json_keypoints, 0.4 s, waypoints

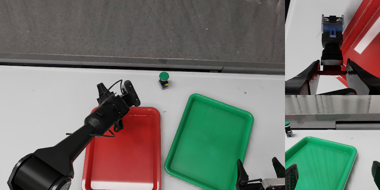R 179 -276 145, 97 8 -25, 7 -100 -2, 97. L 376 173 106, 46 23 -86, -76 -41 -51, 37. Camera 9 36 898, 46 3 -89, 2 -100 -2
{"right": {"points": [62.8, -285.5, 174.9, 174.4, -218.1, 146.5, 183.0, -334.3, 143.8]}, "left": {"points": [321.6, 145.6, 209.7, 354.6, 161.1, 91.9, 398.0, 184.7, 121.1]}}

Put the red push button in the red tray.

{"right": {"points": [70.7, -283.6, 186.4, 179.2, -213.8, 152.3, 190.1, -329.9, 149.0]}, "left": {"points": [298.5, 139.4, 206.6, 339.4, 176.1, 97.5, 377.7, 178.0, 122.0]}}
